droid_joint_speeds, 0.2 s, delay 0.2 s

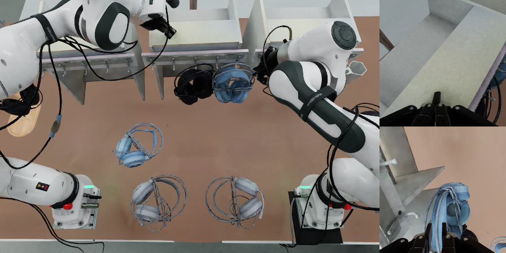R joints -10 -40 45 -146 44 136 107, 390 -221 340, 33 28 -90, -94 21 -28, 18. L joints -15 -6 -25 -116 -13 143 21, 499 84 426, 34 -43 -83, -80 -60 -1, 0. Camera -92 16 1048, 36 1 -93, 0 -100 -1

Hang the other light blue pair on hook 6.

[0.01, 0.14, -0.10, 0.52, -0.42, -0.71, -0.39, 0.80, -0.13, -0.52, -0.03, -0.29, -0.03, -0.40, 0.30, 0.75]
